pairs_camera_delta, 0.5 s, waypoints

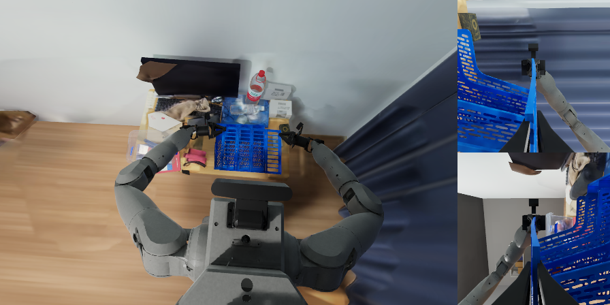R 292 -99 1305, -94 -32 10, -2 34 94, 7. L -27 -130 1309, 100 -8 4, 1 -33 -94, 7. Camera 1461, 1 -34 -94

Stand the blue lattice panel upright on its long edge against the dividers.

R: position x=-24 y=+42 z=-92 rotation rx=+29.1 ry=+1.4 rz=-0.8 grip=-7 | L: position x=-25 y=+48 z=-93 rotation rx=+29.2 ry=+1.6 rz=+2.8 grip=-7
